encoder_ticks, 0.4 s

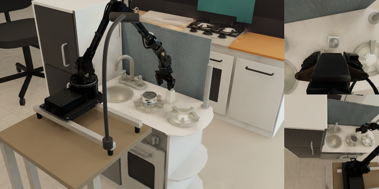R joints -24 30 20 9 28 -21, 331 -141 95, 21 -4 -98, -18 -98 0, 55. Camera -673 -779 732, 69 52 -50, 60 -80 0
1776,2395,2279,2145,2367,1807,55

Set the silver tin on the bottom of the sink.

1786,2315,2407,2108,2376,1815,56
